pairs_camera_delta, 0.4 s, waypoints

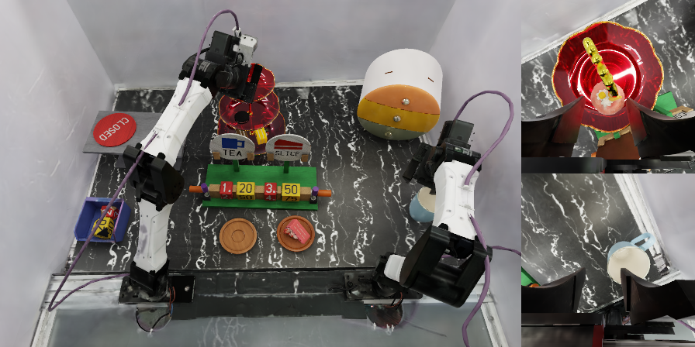R 441 26 902, 28 9 96, 85 45 -29, 59. L -53 -236 947, 32 -23 92, 91 35 -23, 66. Camera 940, -2 -51 -86

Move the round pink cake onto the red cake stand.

R: position x=+0 y=+0 z=+0 rotation rx=+0.1 ry=+0.0 rz=+0.0 grip=+1 | L: position x=-5 y=+3 z=-19 rotation rx=-0.2 ry=+0.4 rz=-0.2 grip=+1
